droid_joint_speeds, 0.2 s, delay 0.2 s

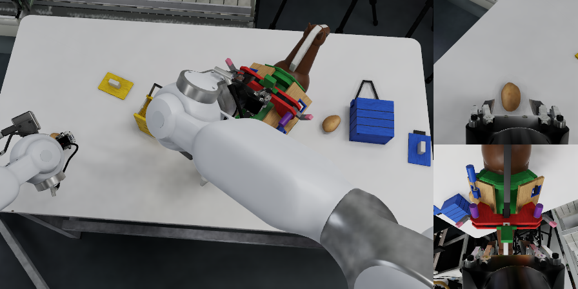R joints 83 82 -104 91 13 -11 -73, 588 -111 342, 57 -43 -70, 59 81 -1, 39. L joints -46 -31 97 -100 -149 5 -58, 556 388 50, 43 26 -87, 52 -86 0, 61. Camera 184 -41 1081, 35 1 -94, 4 -100 0

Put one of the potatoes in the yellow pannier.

[0.00, 0.00, 0.00, 0.00, 0.00, 0.00, 0.00, 0.56, 0.14, 0.00, -0.09, 0.08, 0.07, 0.01, 0.04, 0.29]
